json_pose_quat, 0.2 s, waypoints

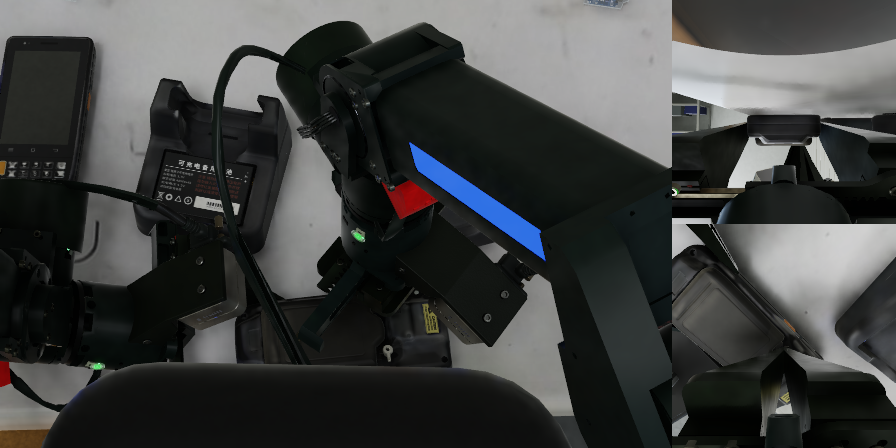R 404 -15 40, 1 1 -100, 82 -58 1, 0. L 374 62 15, 11 -89 -45, 99 12 1, 68. Camera -9 4 849, 50 1 -87, 2 -100 0
{"right": {"position": [0.404, -0.015, 0.040], "rotation": [0.000, -0.888, -0.460, -0.007], "gripper": 0.000}, "left": {"position": [0.374, 0.062, 0.015], "rotation": [0.396, 0.565, 0.635, -0.347], "gripper": 0.068}}

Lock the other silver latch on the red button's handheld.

{"right": {"position": [0.401, -0.017, 0.033], "rotation": [-0.004, -0.730, -0.683, 0.001]}, "left": {"position": [0.375, 0.062, 0.015], "rotation": [0.396, 0.564, 0.636, -0.347], "gripper": 0.027}}
